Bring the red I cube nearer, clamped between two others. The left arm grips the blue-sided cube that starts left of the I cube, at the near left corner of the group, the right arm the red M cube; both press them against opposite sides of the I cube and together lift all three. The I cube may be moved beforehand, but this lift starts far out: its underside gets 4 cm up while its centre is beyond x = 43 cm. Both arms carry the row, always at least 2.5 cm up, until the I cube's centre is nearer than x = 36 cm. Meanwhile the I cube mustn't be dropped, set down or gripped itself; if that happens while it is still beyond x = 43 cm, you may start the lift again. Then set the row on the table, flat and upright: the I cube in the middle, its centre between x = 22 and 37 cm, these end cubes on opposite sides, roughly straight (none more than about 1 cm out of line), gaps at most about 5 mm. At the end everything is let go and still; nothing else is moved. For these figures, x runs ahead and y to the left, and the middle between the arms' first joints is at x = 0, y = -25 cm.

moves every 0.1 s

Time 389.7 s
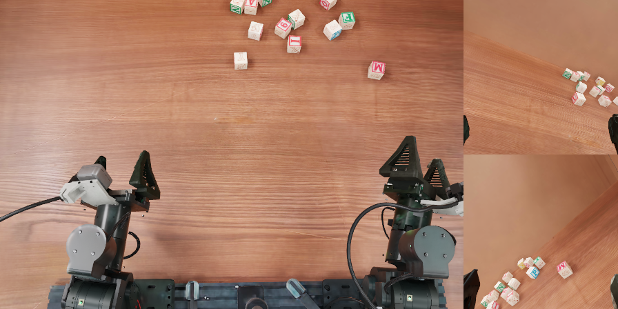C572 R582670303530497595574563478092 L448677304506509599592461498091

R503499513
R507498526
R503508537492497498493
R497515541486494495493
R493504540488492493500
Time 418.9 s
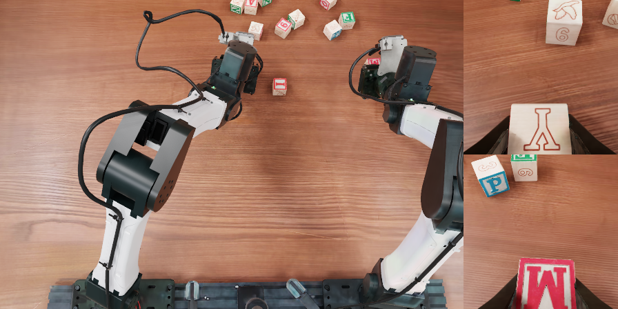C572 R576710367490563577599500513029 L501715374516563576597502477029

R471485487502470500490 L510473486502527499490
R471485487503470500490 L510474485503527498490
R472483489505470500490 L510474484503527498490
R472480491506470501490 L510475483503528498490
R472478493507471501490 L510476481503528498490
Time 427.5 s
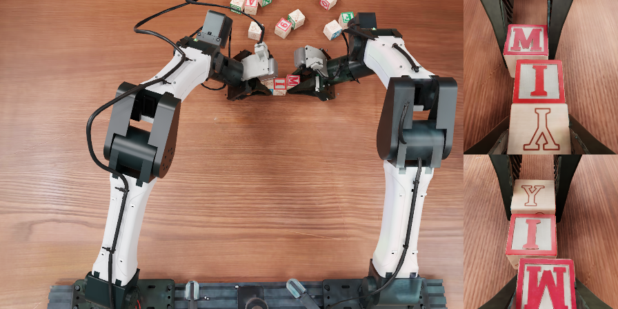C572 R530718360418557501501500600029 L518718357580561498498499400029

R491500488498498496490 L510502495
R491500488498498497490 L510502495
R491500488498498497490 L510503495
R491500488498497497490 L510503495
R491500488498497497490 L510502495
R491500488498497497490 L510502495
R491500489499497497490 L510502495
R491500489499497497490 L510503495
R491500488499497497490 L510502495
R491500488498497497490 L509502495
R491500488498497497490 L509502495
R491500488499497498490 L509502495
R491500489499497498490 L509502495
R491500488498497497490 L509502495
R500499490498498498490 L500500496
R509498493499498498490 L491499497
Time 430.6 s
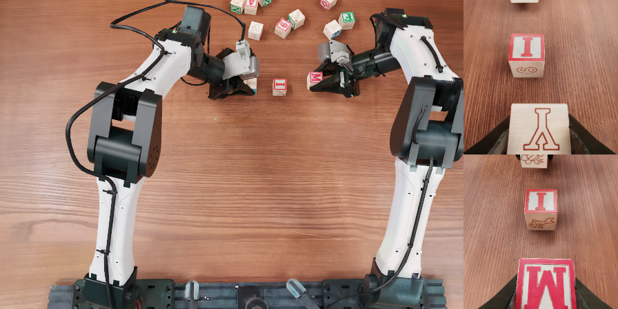C572 R542712358418558498500503600030 L508713355579561496496497400029

R507493500503500498490 L488489503
R507494500502500498490 L488489503
R507494499502500498490 L487489503
R507494499502500498490 L488489503
R507494499502500498490 L488489503
R507494499502500498490 L488489503
R507494499502500498490 L487490503
R502497498502500498490 L493493504
R497500498 L499497505502498500490
R493501495 L503499504
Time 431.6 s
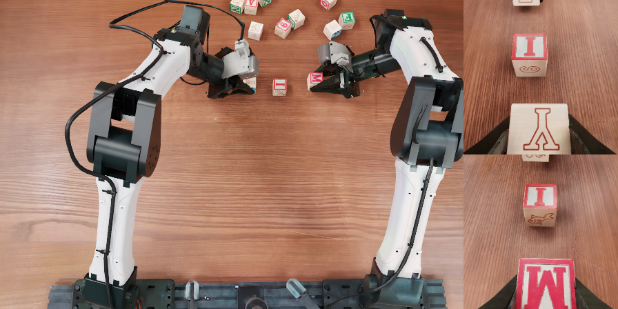C572 R542714359419558499500501600029 L508713356579561497497499400029

R493499495 L501500504501497500490
R492496495 L502503502
R490494496 L503505500498497501490
R489494495 L503506500498498501490
R489494495 L503508500498498501490
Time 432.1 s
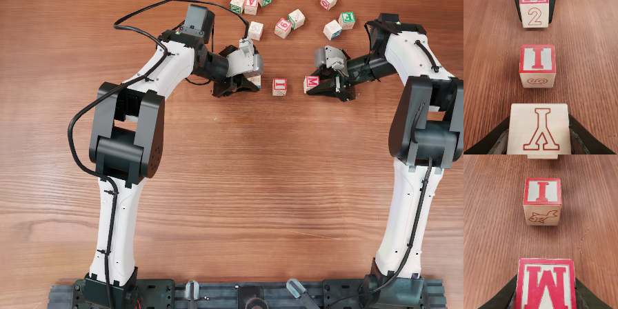C572 R540716358419559499500501600030 L511713357580560499498501400029

R490495495 L503510501498497502490
R492493495 L500511501498497502490
R494492496 L497512499497497502490
R495490497 L495512499496498502490
R496490497 L494512499497498502490
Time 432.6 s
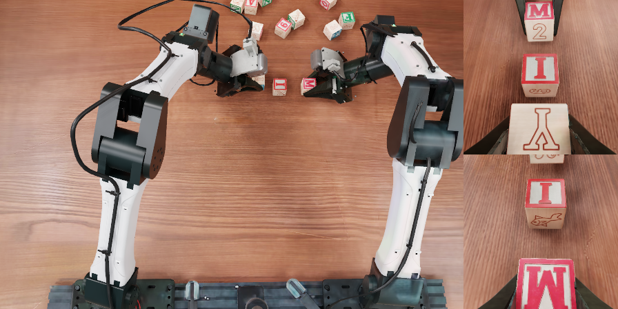C572 R539717357419559499500502600030 L513713357581559500498502400029

R496490497 L494511500497498502490
R496490497 L494511500497498502490
R496490497 L494511500497498502490
R496491497 L494511500497498502490
R496492498 L494511500497498502490
R497495498 L494511500497498502490
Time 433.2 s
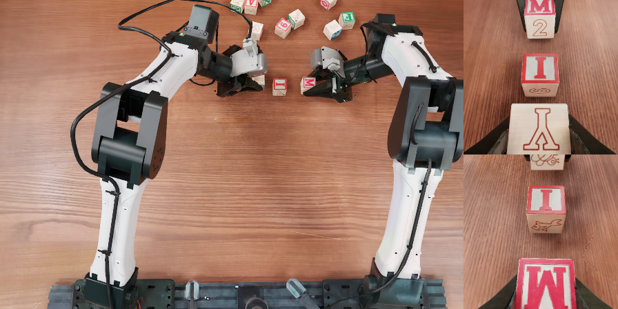C572 R538716357419559499500501600030 L513713357581559500498502400029

R497496498 L495510499497498502490
R498496498 L496509499498499502490
R497496498 L497506499
R497495498 L498504499
R497495498 L498504499
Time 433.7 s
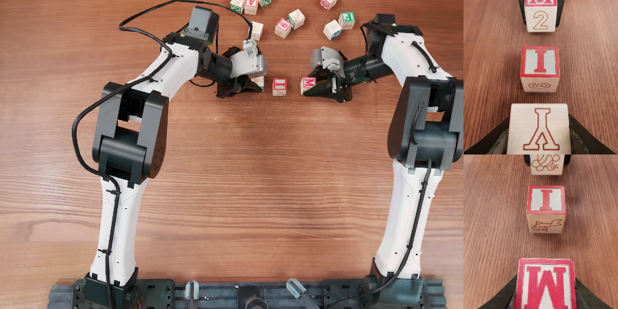C572 R538716357419559499500502600030 L512714357580560500499500400029

R497495498 L498503499
R498496498 L498503499
R498496498 L499503498
R498496498 L499503499
R498496498 L498503499
R498496498 L498503499
R498497499 L498503499
R498497499 L499503499
R499497499 L499503499
R499497499 L498503499
R499497499 L498503499
R499497499 L498503499
R499497499 L498503499
R499497499 L498503499
R499497499 L499503499
R499498499 L499503499
L499503499
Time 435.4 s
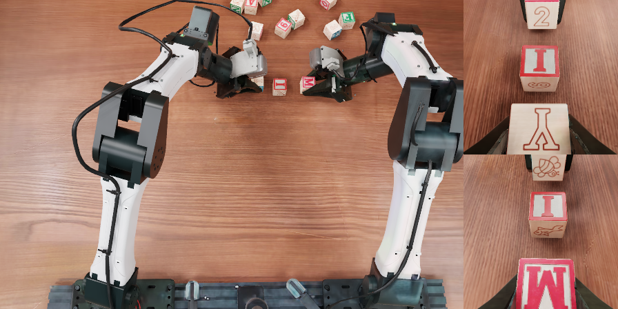C572 R538715357419559499500501600030 L512714357580560500499500400029

L499503499
L499503499
L499503499
L499502499
R495504500 L504508499
R491507500 L509514499498500500490
R487510499 L512519500
R486510499498500500490 L515520499498501501490
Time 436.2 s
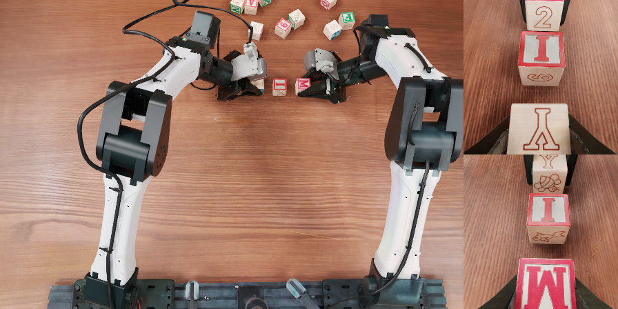C572 R535717357419559500499500600030 L513719357580560499500498400029

R487510499497501500490 L514510500
R488511499497501500490 L511508499
R492510498496501500490 L507508499
R493507498497501500490 L509507499
R493506498 L512506499
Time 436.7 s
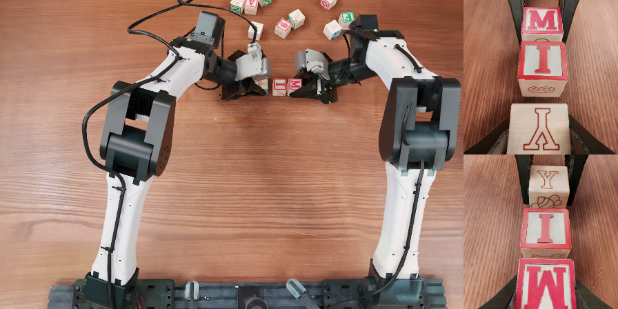C572 R531718358419559500500500600030 L515719357580560498499498400029

R493506497 L512506499
R493504496 L512504498501501501490
R494503496498499499490 L511502498
R494502497 L511501498502502501490
R494501497500499500490 L511500497
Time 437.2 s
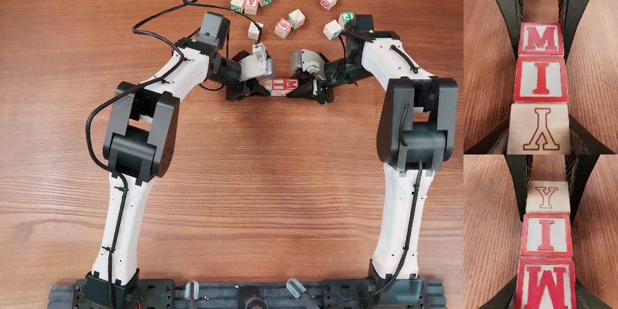C572 R529718357420559500500501600029 L517719357580560498499498400029

R494501497 L511500497
R494500497 L511500497
R494500497 L511500497
R494500497 L511500497
R494500497 L511500497
R494500498 L510500497
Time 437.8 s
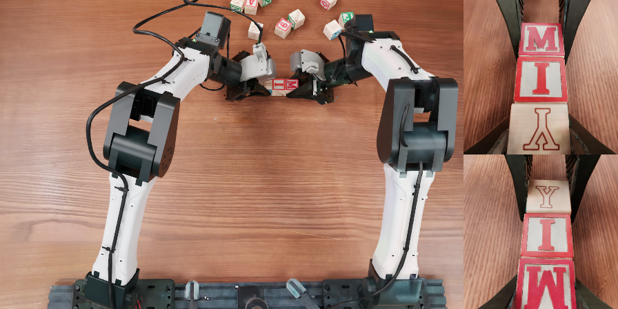C572 R529718357420561500500500600030 L518719357580560498499498400029

R493500497 L509500497
R493500498 L509500497
R493500497 L509500497
R493500498 L509500497
R493500498 L509500497
R494500498 L509500497
R493500497 L509500497
R493500498 L509500497
R493500498 L509500497
R493500497 L510500496
R491500497499498502490 L511500496
R491498498499498502490 L511498497
R492496499499498502490 L511496497
R492492501 L511492499
R492489503 L511489500
R492484505500498502490 L511484502
R491480508501498503490 L511479504501502498490
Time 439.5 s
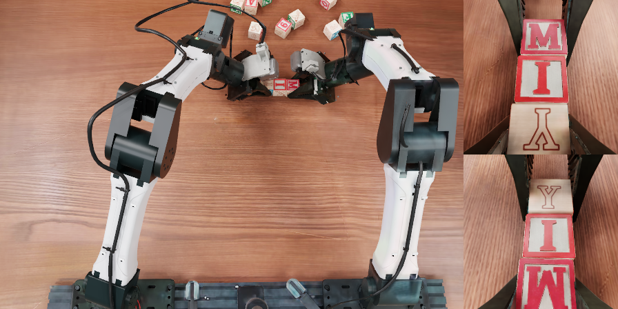C572 R530717357422563498500503600030 L518718357578563498499498400029

R490475511503498504490 L511474506502502497490
R490474511503498505490 L511473506502502496490
R490472510503498505490 L511471505502503496490
R490471510503498505490 L511469505502503495490
R491471509503498506490 L511469505502503495490
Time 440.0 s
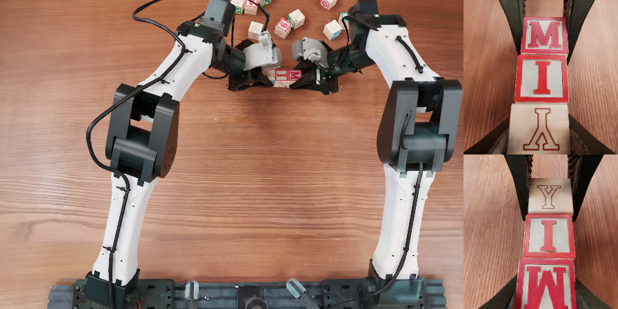C572 R530710359423564498500503600030 L518711359576565498500497400029

R491471509503498506490 L510470504502503494490
R493476508503498506490 L509474504503502494490
R494480507503498506490 L507478504503502494490
R493486506503498506490 L506482502502502495490
R493489506503498506490 L506482502502502495490
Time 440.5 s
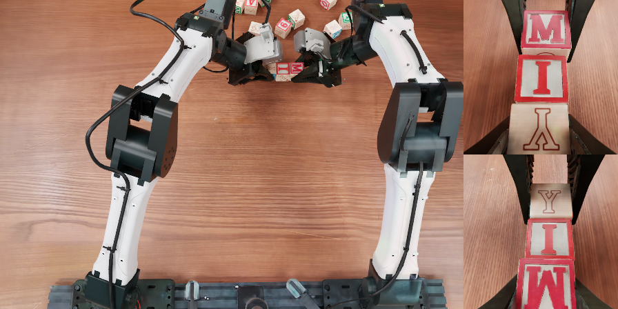C572 R530705360423564499500503600029 L519707361576564499500498400029

R493491505503498506490 L506484501501502495490
R493491505502498506490 L506485501501502495490
R493492505502499506490 L507486500501502494490
R493493505502499506490 L507486501502502494490
R493494504502499506490 L507487500501502494490
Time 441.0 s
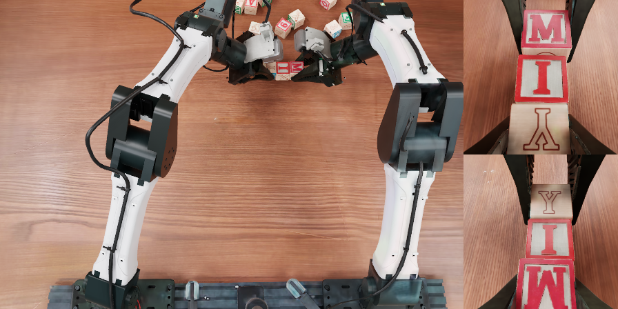C572 R530704361423563499500502600030 L519707361576565499500498400029

R493494503501499506490 L506487500501502495490
R493494503501499506490 L506487500501502494490
R493494503501499506490 L507487500501502494490
R493494503501499506490 L507487500501502494490
R493494503501499506490 L507487500501502494490
R493494503501499506490 L506487500501502495490
R494495503501499505490 L507487500501502495490
R495498502501499504490 L508487499501503494490
R496501500 L509487498501503494490
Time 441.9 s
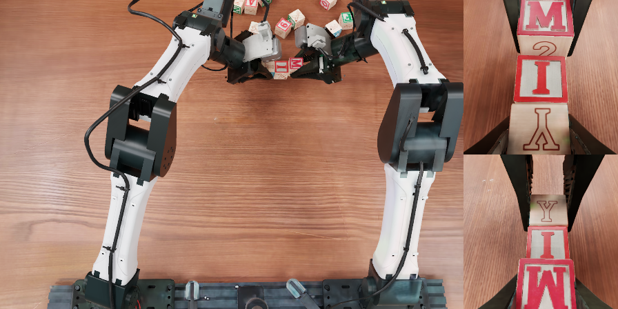C572 R529702362420561500500500600029 L518707361576565500501498400029

R497503499 L509487498501503494490
R497503499 L510487498501503494490
R497503499 L510487498501503494490
R497503499 L509487498501503494490
R497503499 L509487498501503494490
R497503499 L510487498501503494490
R498504499 L510487498501503494490
R498503499 L510487498501503494490
R498503499 L510487498501503494490
